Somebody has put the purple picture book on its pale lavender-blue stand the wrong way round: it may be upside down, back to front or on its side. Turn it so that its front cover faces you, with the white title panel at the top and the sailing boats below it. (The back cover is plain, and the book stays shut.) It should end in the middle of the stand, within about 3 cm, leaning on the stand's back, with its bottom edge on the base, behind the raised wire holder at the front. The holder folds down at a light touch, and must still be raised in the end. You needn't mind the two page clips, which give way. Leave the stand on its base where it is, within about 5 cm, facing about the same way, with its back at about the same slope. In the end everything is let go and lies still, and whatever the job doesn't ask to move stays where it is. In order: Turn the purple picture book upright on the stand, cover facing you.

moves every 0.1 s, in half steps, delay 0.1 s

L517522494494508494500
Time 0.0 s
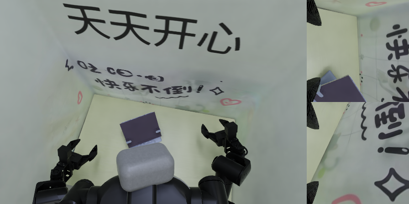C567 R571763335477557579596502527092e559755217 L410764308526558577595498469092e411725178

L534544489485518486500
L538550488482520485500e429488521
L529540493488516489500e435482519
L522538489489514491500
L514524491492508494500
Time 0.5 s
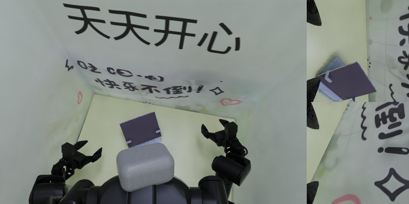C567 R571763335477557579596502527092e559755217 L418774306543562565589484456092e400723182

L511518496494506496500
L514516498494508496500
L513516496494508496500e475494512
L510514497497506497500e478494509
L507514496497504497500
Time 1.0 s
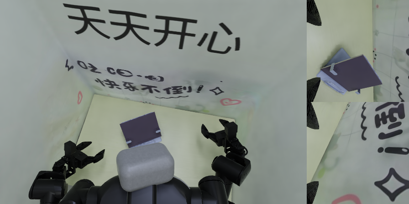C567 R571763335477557579596502527092e559755217 L420778305549563560586479453092e395723185

L507512496495504497500
L508510498
L506508500497504497500
L506508498
L504506499
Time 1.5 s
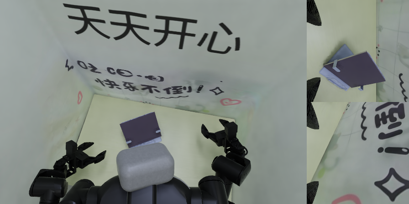C567 R571763335477557579596502527092e559755217 L422780304552564557583475451092e393723186

L502504499
hold
hold
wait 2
L517514520501504485460
L534526541505506469460
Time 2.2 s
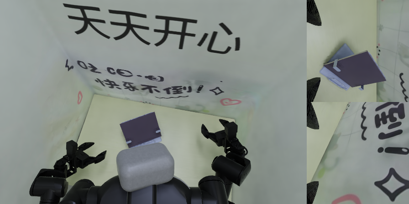C567 R571763335477557579596502527092e559755217 L423781305554562556582474450090e393724188

L540532552507506462460
L540532552507506462460
L540532552505504463460
L540532552505504463470
L525520532503502478483
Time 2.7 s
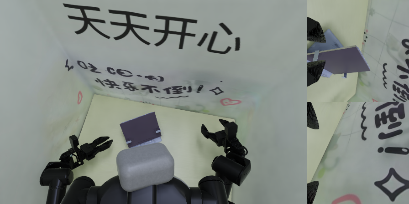C567 R571763335477557579596502527092e559755217 L434789318575536556566450443021e393737201

L522518529502502480494
L526514534505504475500
L526518534505502475500
L515510520502500487500
L512508517501502489500
